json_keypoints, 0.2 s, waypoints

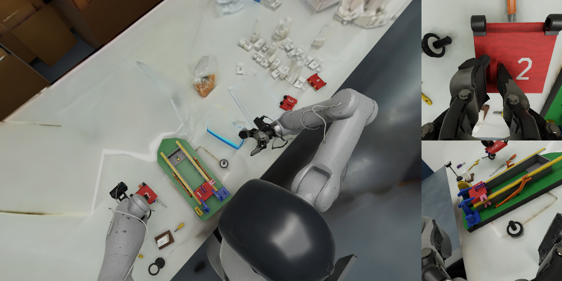R 291 -267 198, 39 91 -12, 82 -40 -40, 119. L 470 230 121, 25 1 -97, -1 -100 -1, 8. Camera 209 44 1186, 20 -22 -95, -74 -68 0
{"right": {"points": [244.4, -377.0, 212.7, 233.6, -239.4, 226.0, 348.2, -295.1, 170.6]}, "left": {"points": [440.0, 229.1, 236.6, 470.3, 216.5, 120.3, 470.6, 244.5, 120.7]}}

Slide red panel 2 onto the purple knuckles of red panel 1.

{"right": {"points": [244.5, -377.0, 212.6, 233.0, -239.1, 226.3, 348.8, -295.4, 170.4]}, "left": {"points": [410.6, 166.0, 248.1, 441.4, 154.9, 132.2, 442.4, 174.8, 132.3]}}
